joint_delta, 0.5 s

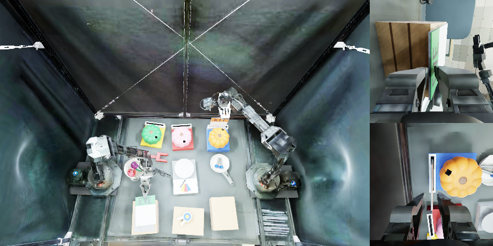R joints -53 11 -13 1 90 -52, 330 -211 232, 2 2 -100, -100 0 -2, 19. L joints 22 16 47 -69 82 63, -105 204 98, -96 -10 -27, -27 -4 96, 7. Camera -227 4 1244, 44 0 -90, 1 -100 1

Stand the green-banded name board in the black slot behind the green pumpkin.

R500500500500500500501 L498408495502543409493
